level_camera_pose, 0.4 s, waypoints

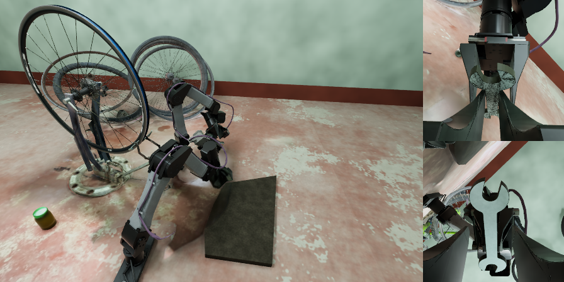R 28 644 1020, 35 42 -84, 74 -67 -3, 44. L 6 620 985, -15 -17 97, 74 -67 -1, 13. Camera 817, 0 54 84, 100 0 0
R507661505535542416574433497044 L501655496485483597574433499013

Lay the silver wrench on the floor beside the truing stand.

R505660524534554423578438491045 L492655472495501600595468505000
